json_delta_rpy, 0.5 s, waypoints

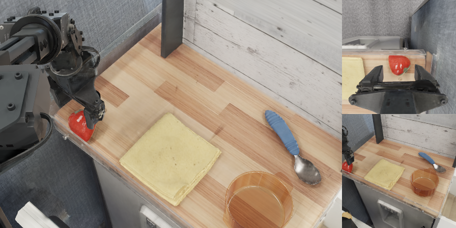R 206 189 58, 1 -1 -100, -1 100 -1, 51. Camera 4 -152 599, 43 36 -83, 65 -76 0

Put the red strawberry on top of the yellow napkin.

{"arm": {"position": {"x": 2.9, "y": 2.7, "z": -35.0}, "rotation": {"roll": 0.0, "pitch": 0.0, "yaw": -0.1}}}
